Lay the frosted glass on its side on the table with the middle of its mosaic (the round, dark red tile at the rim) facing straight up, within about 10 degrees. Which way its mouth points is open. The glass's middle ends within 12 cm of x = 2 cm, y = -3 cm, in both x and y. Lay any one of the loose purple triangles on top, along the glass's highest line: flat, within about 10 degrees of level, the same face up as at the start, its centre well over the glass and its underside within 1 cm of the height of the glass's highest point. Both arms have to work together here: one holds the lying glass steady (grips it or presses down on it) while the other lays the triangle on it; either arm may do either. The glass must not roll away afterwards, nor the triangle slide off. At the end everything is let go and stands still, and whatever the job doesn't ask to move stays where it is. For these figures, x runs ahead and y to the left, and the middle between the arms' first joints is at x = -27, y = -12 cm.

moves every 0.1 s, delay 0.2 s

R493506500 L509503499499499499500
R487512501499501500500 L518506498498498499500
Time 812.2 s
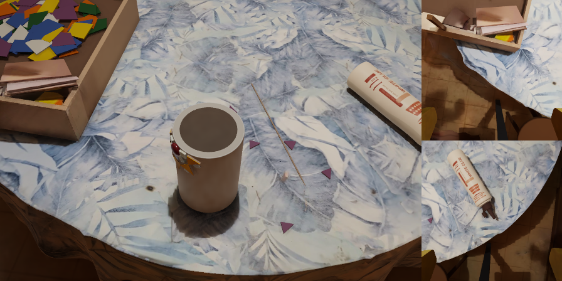C553 R603560335499587549600500501094 L424565329498590543600500504094

R470525501497502500492 L540512495496492496493
R458533500497505500492 L556515491494487494493
R451541499495508501488 L567517488491478491489
R452545499493512501492 L568518486489471490492
R454548500492515501488 L568522488485462487489
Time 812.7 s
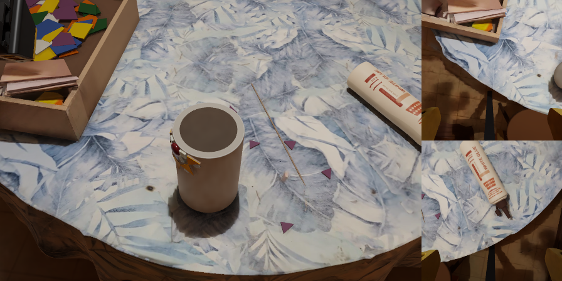C553 R590571336497590544600501506085 L440571328502594535600497505086

R454551502490516500491 L569527491481457485492
R455556503487517500486 L568527493477452483488
R455558503486518500490 L569522493477450480492
R457560502485518501485 L566517493477449477488
R458561501484518501489 L565513493476449476491
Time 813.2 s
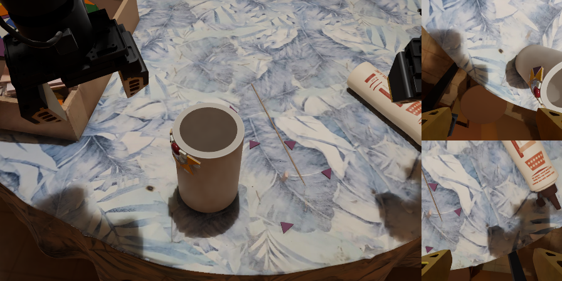C553 R566595336500596527600501496063 L472584322506600507586492550065

R463560500484517502484 L558512493475452476487
R466558499484516503489 L552513491474456477491
R474549499488513503495 L540513489475464481495
R480541499492510503500 L532513488477470484500
R487527500496506503500 L523511491483479489500
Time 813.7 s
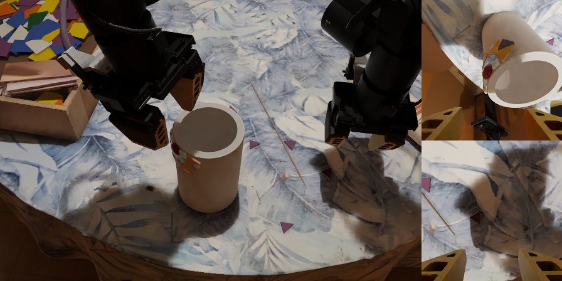C553 R553618336504600507598497480042 L491590322530595494547491588049

R493520497497504502500 L517509491488487493500
R496513497498502501500 L511504493492493495500
R497508497 L508501494495497497500
R497505498 L507499496497498497500
R497504498 L506499497498499498500
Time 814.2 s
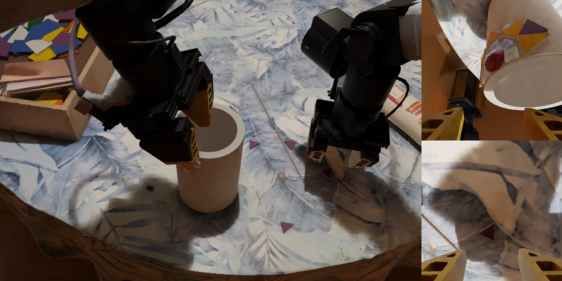C553 R550627337502600502597498474042 L497594320541590487526502597048

R497504498 L505499497
R497504498 L505499497
R498504498 L504499498
R499503499 L503499499
L502500499
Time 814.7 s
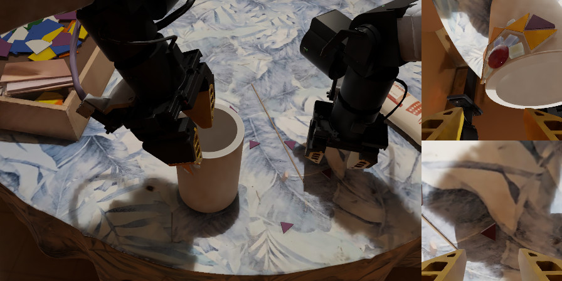C553 R549628336502600502596498474042 L498594320543589486524503597048

hold
hold
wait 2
R499504500 L503505500
R498508499 L507509500
R498515497500501499500 L508518498
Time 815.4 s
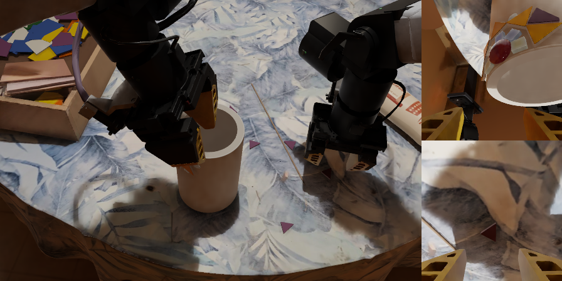C553 R549629336502600501596499473042 L499594319544589486525503597048

R499520496499502499500 L508525498
R500520496 L505527497
R502517497 L503524497
R502511498 L501516498
R502508498 L500511499
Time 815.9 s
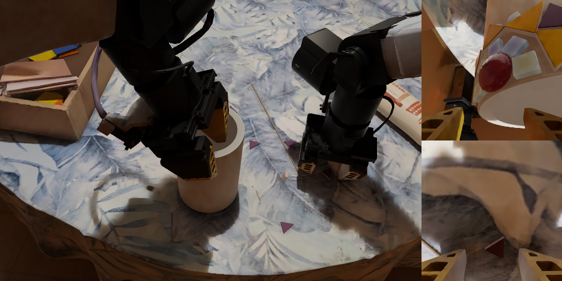C553 R548635336502600502596499472042 L503601319544589487525502597048

R502508498 L499506500500500501460
R502508498 L499504501500500501460
R502508498 L499503501500500501473
R502508498 L498502502500501501485
R502508498 L498502501500501501486
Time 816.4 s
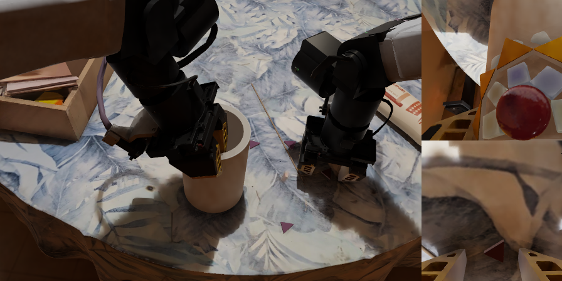C553 R548636336502600502596499472042 L503605318544589486525503597015

R502508498 L498502501500500501485
R502508498499501499485 L498501502
R502508498499501499485 L498501502
R503508497499501498492 L498501502
R503508497 L499501502
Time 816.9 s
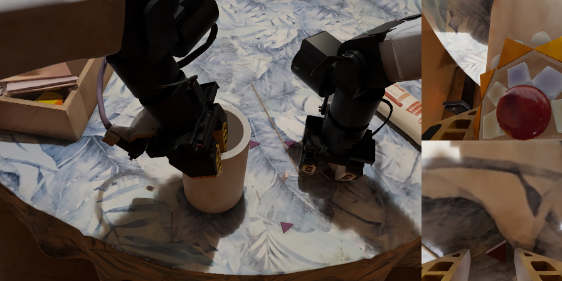C553 R548636336501600503596500472029 L503605318544589486525503597015

R503508497
R503508497
R503508497498500499480
R503508497498500499480
R503507496498500499490
R503507496498500499495
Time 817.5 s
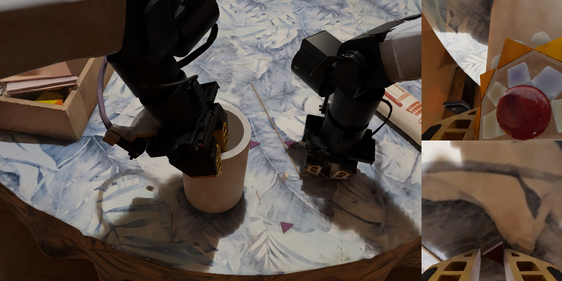C553 R548636337501600503596500471016 L503605318544589485525503597015

R503507496498500498495
R503507496498500499495
R503507496
R503507495
R503507495
R503507496
R503507496
R503507496
R504507496
R503507496
R503507496
R504507496
R503507496
R503507496
R504507496
R503501496 L500497500
R503494496 L500493500
R503489496 L501481501501501500490
R501483498 L501470501
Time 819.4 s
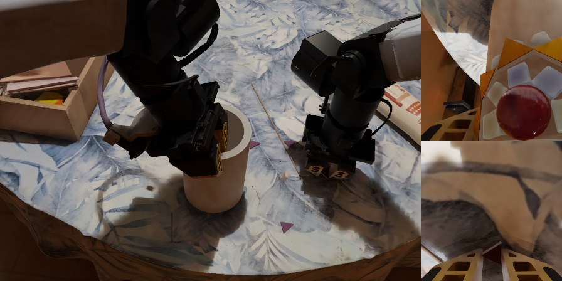C553 R548636337501600503596500471014 L503605318544589485525504597015

R498475502 L503466501509508506490
R493466507503500502490 L507464503518515510490
R490459509505499503490 L510467504524522513490
R488455510506499504490 L508472503526524515490
R486454509507500504490 L503480504526524518490
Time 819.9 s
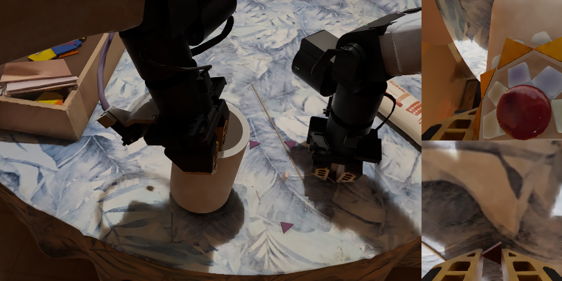C553 R549633333505600496596494472014 L502600316528594483534507594015

R485454509507500505490 L500485506527524519490
R485455507507500505490 L497487508528524520490
R485456507507500505490 L496487509528525520490
R483456506507500505490 L494487511528525520490
R482456505507500505490 L492489512528524521490
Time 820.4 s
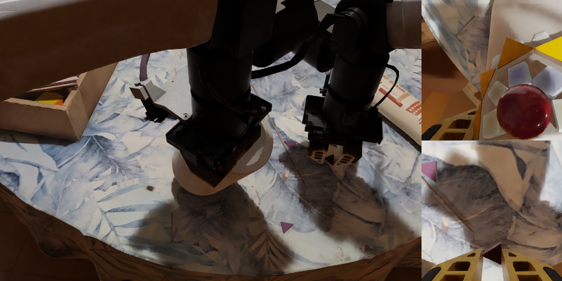C553 R545621334504600497596495473014 L503601313499600501565500576015

R481457504507500505490 L489493513528524522490
R481458504507500505490 L487496513528524524490
R480460503506500505490 L487496515529524523490
R480461502506499505490 L487495516529525523490
R479465502505499505490 L486493517530525523490
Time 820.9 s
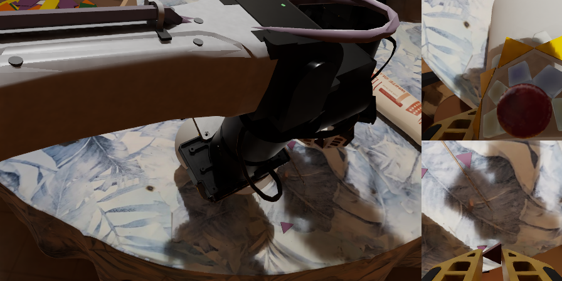C553 R538610334502600501597498475014 L501605312477593530587506549014

R479468501505499505490 L486489518530525524490
R478472501504500504490 L486485519531525523490
R477475499503500503490 L487483520532525522490
R476478499503499503490 L488480520532526522490
R475479499504499504490 L488476519532526522490
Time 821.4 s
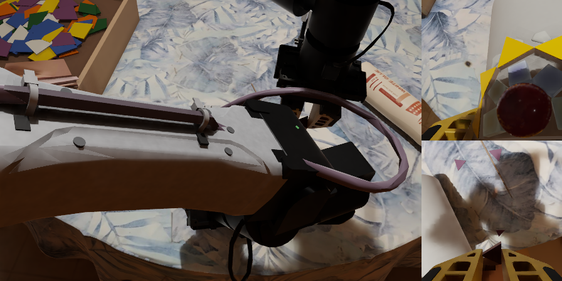C553 R529598333497600506597504477014 L495616315468570563594529516014

R476481500504499504490 L488475517530525522490
R478482499503500504490 L488475515529523523490
R481487500503500503490 L488473512525518522490
R484491500503500503490 L488472509522514522490
R490494501 L490473506518509517490
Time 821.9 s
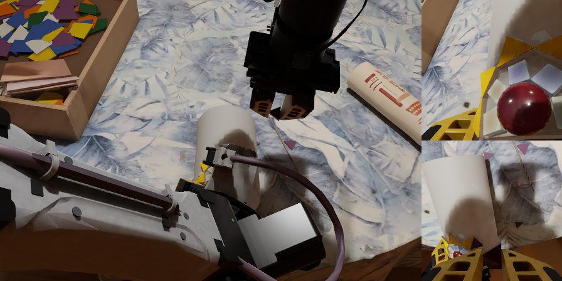C553 R520593332494599509598508480014 L493622321481546587590544496014

R495496501 L491474504514504512490
R497495503 L492474503511500507490
R497495503 L495475502509498501490
R498495503 L496476502509497497490
R498495503 L496477502508497495490
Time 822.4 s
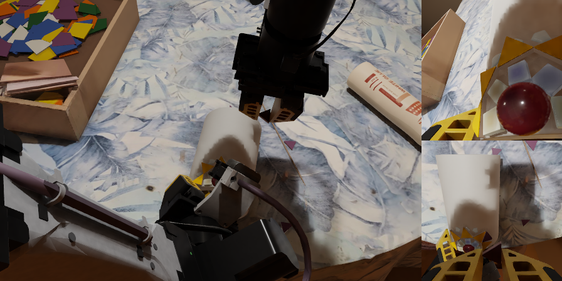C553 R517593331493599509598509480014 L491622323487533594577563489014

R498495504 L496477501508497494490
R498495504 L496477501508496494490
R498495503 L498478502508496493490
R499496503 L500480502507497493490
R500497502 L501486501505498494490
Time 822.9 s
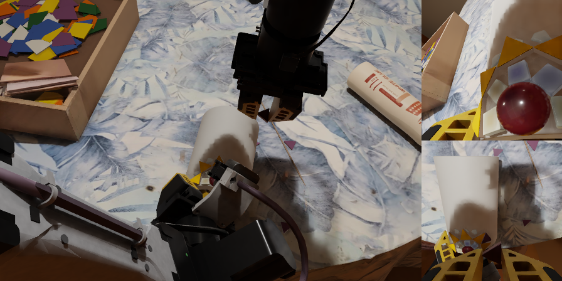C553 R517593331493599509598509480014 L490620323486530594576564490014

R500498502 L501493500503499496490
R501499501 L501498500
hold
hold
hold
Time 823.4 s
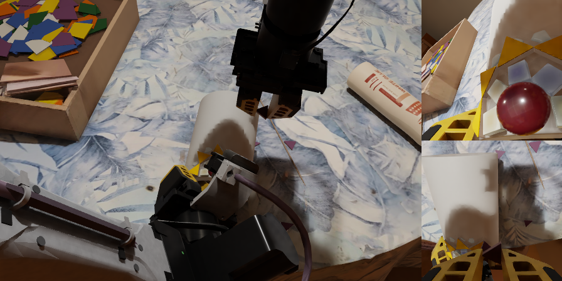C553 R516592331492599510597510480014 L490616323486526596580560496014

hold
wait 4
R497502502 L501504500498500501490
R494504504 L500507500497500501490
R487511510499500499490 L501511501494500501490
R480518514 L502515502492500500490
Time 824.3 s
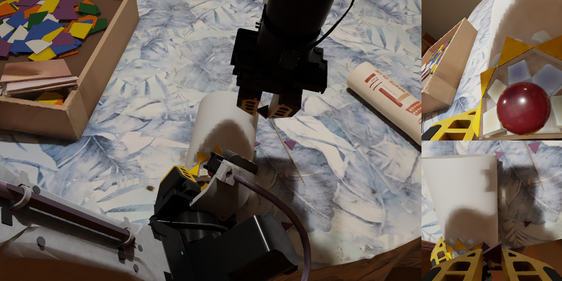C553 R516592332492599511597510480014 L490616323486526595580560496014

R477524516497500497490 L503515503493500500490
R477527515497500496490 L506513504496500498490
R479526513497499496490 L505511504
R483526510497499496490 L503510504
R489521506497500497490 L501508504
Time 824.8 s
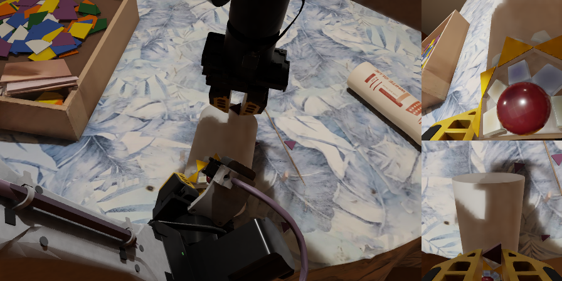C553 R507601339494599509598508480014 L490620322487532594580559490014

R495516502497500498490 L501507504
R498513499497500497490 L500507504
R499512498496500496490 L500507504499498502490
R500514498496500496490 L500506504499498502490
R500515498496500496490 L500504503
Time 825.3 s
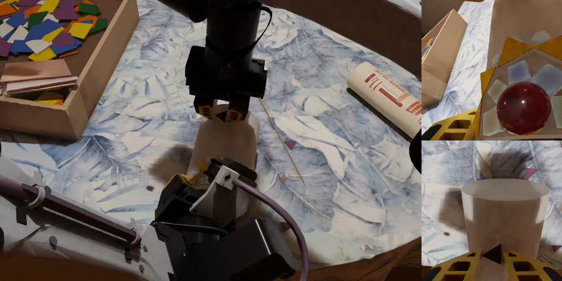C553 R504607342497600507598504480014 L490621322487532594580559490014

R500511497497500496490 L502500503
R500509497497500497490 L502500502
R500508498498500498490 L502500501
R500507497498500498490 L501500500
R501506497498500498490
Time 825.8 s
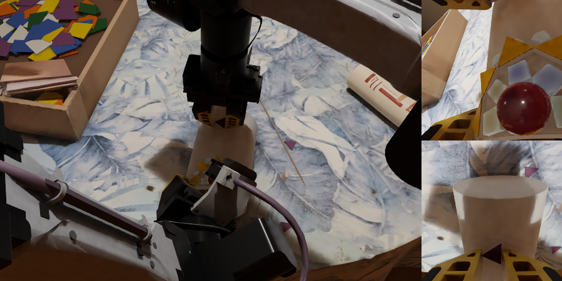C553 R504610342500600504598500480014 L490622323486533593580560491014

R501506497
R501505497
R501505497
R501505497
R500504498
R499502498
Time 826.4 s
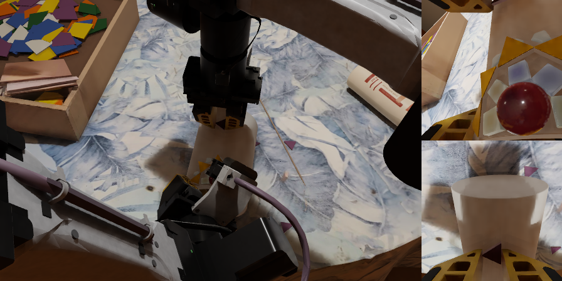C553 R504611341501600503598500480014 L490622323486533593580560491014

R499501499
hold
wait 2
R502500500500500500508 L500500500500501500508
R504499499
R505500499
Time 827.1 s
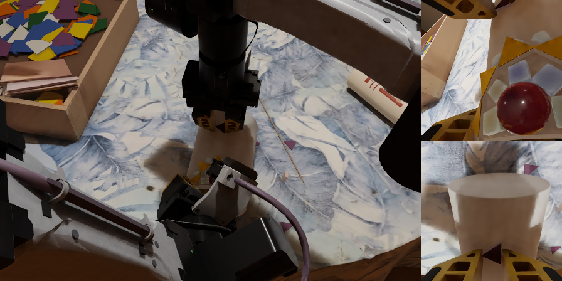C553 R504612341502600502598498480014 L490622323486533593580560491014

R505499498
R505499498499500499526
R504499498499500500526
R504500499499500500514 L498501499
R504499499 L497502499
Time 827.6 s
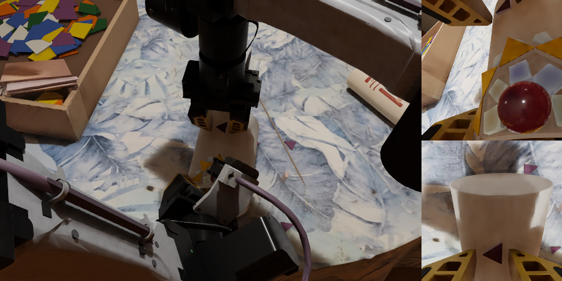C553 R504612341502600502598498480039 L491622323486532594580559491014

R503498499 L497502499
R502498499 L497502499
R500495499 L497502499
R499491500 L498501499
R499483500 L498501499
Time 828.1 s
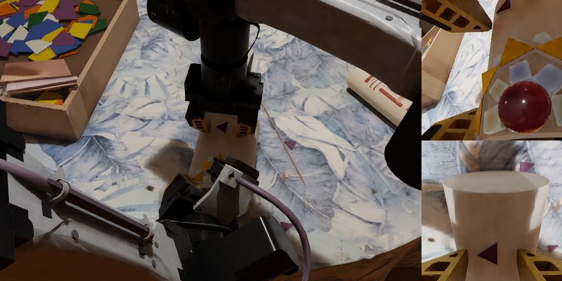C553 R505612340504600501598497480039 L491622323486532594580559491014

R498476501503500504500 L498501499
R496484503503500504500 L498501499
R498491502
R498491501
R497491502
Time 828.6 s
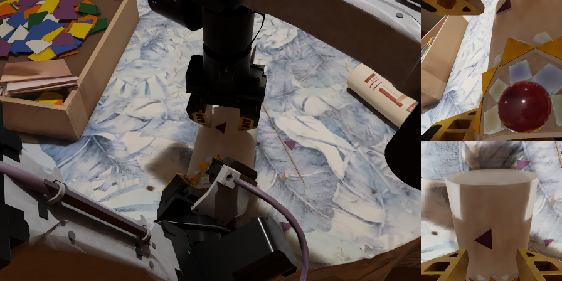C553 R505608340503600502598498480039 L490622323486532594580560491014

R497491502
R498491502
R498494502
R499496501
R499496500
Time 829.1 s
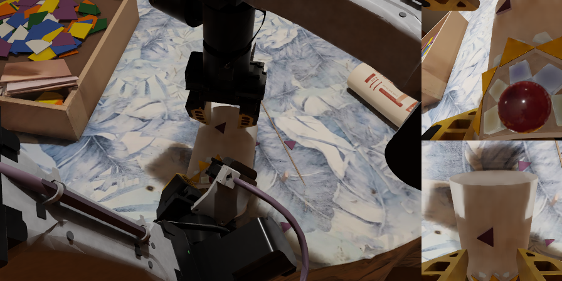C553 R505607340501600503598499480039 L490622323486532594580560491014

hold
hold
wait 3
R503496498501500502500 L501501500499500500539
R505493496503500503500 L501501500499500500539
R513486489502500502500 L503498501500500499520
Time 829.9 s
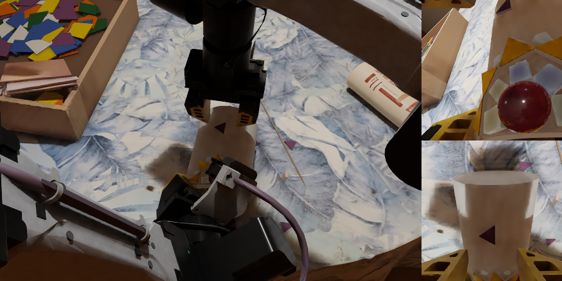C553 R505606340501600503598500480039 L490622323486533593579560491023

R519479485 L505496501
R523477482 L505495497
R523479481 L506493493
R522483482 L508489484502499496500
R520486483 L513484476504499493500
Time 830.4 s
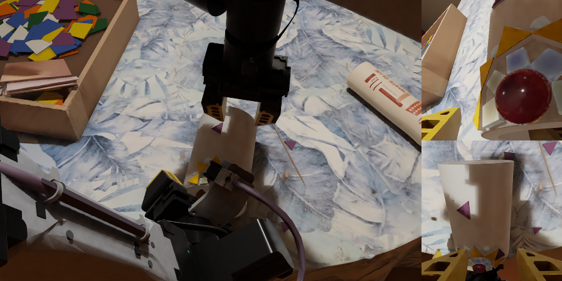C553 R512598334499600505598502480039 L487624322483535592575565489052

R515492488 L516477473506499489500
R511496492 L517472475507498485500
R507501496 L517472484507498483500
R504504497 L517474492507498483500
R503505498 L514480498506499487500
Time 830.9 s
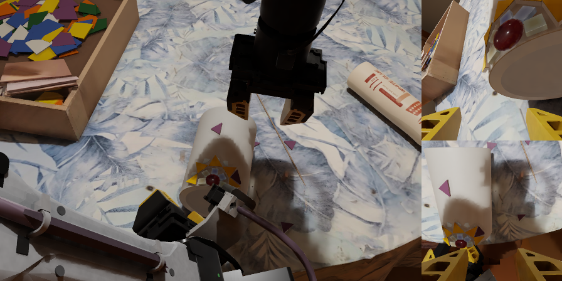C553 R517592329497600506598504480039 L487619311482536592572568487052

R503505498 L513486499506500490500
R503505498 L512488500505500493500
R503504498 L511489499505501495500
R502503500 L512489500504501495500
R500501500 L512490500504501496500
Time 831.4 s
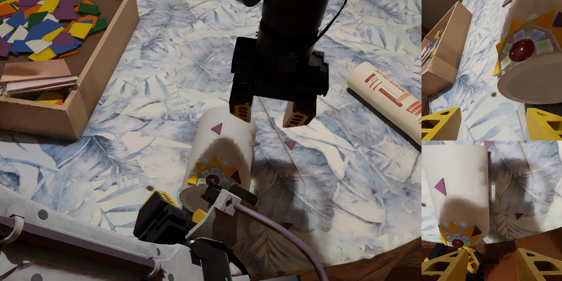C553 R518593328498600505598502480039 L488617311483535592577563490052

L509491500503501497500
L505495500503501498500
L502498500
hold
hold
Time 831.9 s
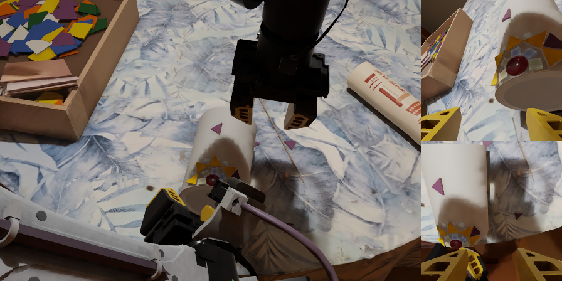C553 R518593328499600505598502480039 L491615311485533593579560492052

hold
hold
hold
hold
hold
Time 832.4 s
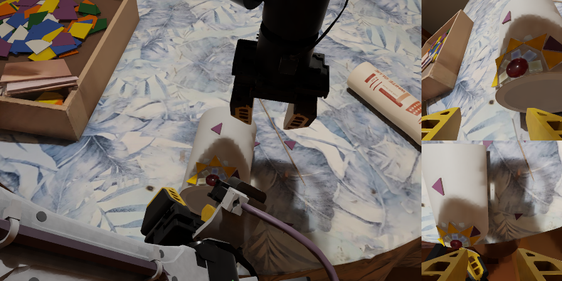C553 R518593328499600505598502480039 L491614311485532594580560492052

R499501502 L499503499
R498502503 L498506500
R494505506 L497512502
R490508509 L493518504499500501500
R485511513 L489521508499500505500
R482517517 L487522513498500507500
R481523517499500498506 L486520518498500510495
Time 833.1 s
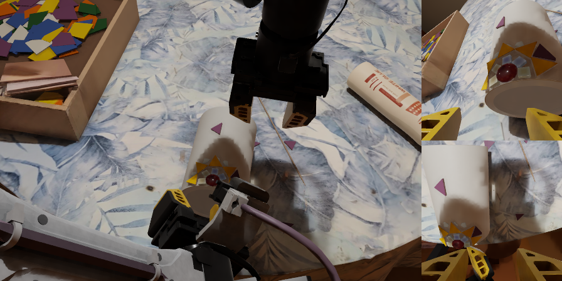C553 R517593330497600506598504480039 L494617311490532594585552492052

R482524517499499498506 L486519520497500513495
R482523517499499498506 L487518518496501514500
R482523517 L488519517495501514500
R484525515 L488520514494502514500
R487526513498499497500 L489519512494501513500
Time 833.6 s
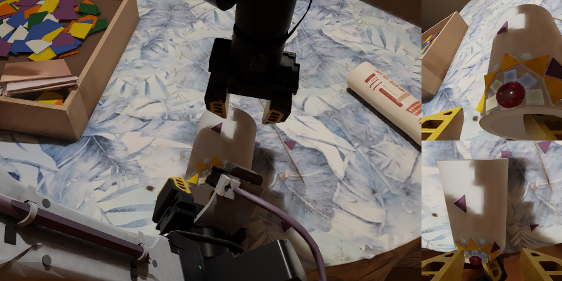C553 R511598335497600506598504480046 L493618319490530595587549494048

R490525510498499497505 L490518508495501512500
R492524509498499497505 L491517505495501510500
R494522507498499497500 L491516503496501508495
R494521506498499497500 L490515502496500507495
R496519505 L490515501496500507495
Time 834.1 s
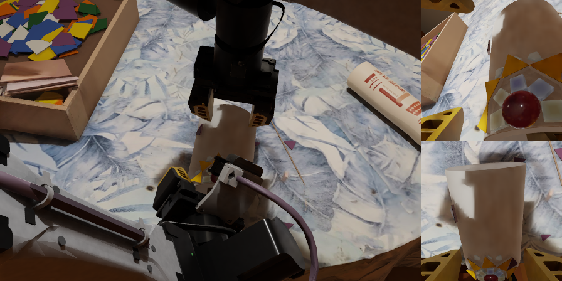C553 R507604338498600505598503480051 L493619322489530595584554493047

R497517505 L490515501496500506495
R497514504 L490514501496499506495
R498514504 L492512500497500505495
R498514504 L496508500498500503495
R498514504 L498505500499500501495
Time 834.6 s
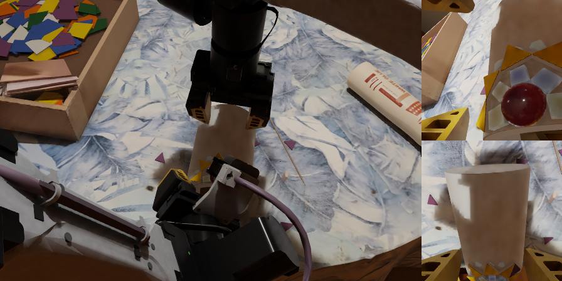C553 R506605338499600504598502480051 L491622323487532594582557492038

R498512503 L500502500499500500495
R499506503 L500500500500500500495
R499500502 L500499500500500499495
R499498502 L500499500500500500495
L500499500500500500495
